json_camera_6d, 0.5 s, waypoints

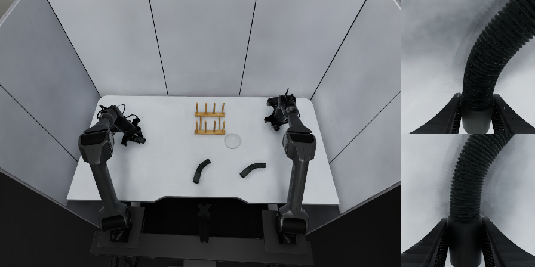R 376 -45 1234, 2 42 91, 99 -15 5, 28. L -301 27 1200, 33 51 80, 37 -85 39, 28. Camera 1059, -2 -53 -85
{"right": {"position": [0.376, -0.045, 1.234], "rotation": [-0.154, -0.894, 0.420, 0.988, -0.148, 0.048], "gripper": 0.028}, "left": {"position": [-0.301, 0.027, 1.200], "rotation": [-0.871, -0.165, 0.463, 0.366, -0.846, 0.389], "gripper": 0.028}}

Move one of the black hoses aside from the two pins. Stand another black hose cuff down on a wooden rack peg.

{"right": {"position": [0.394, 0.066, 1.167], "rotation": [-0.003, -0.915, 0.403, 1.000, -0.014, -0.024], "gripper": 0.017}, "left": {"position": [-0.143, 0.013, 1.175], "rotation": [-0.899, -0.124, 0.420, 0.194, -0.973, 0.128], "gripper": 0.017}}
